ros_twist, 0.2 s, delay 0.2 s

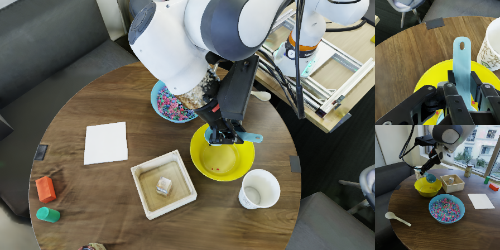R 594 149 150, -31 53 -79, 88 48 -2, 23. Camera 857 247 677, -32 -34 -89, -74 67 1

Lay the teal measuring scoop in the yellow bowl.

twist: {linear: {x: -0.002, y: 0.009, z: -0.027}, angular: {x: 0.01, y: 0.02, z: 0.00}}
gripper: {position: 0.000}
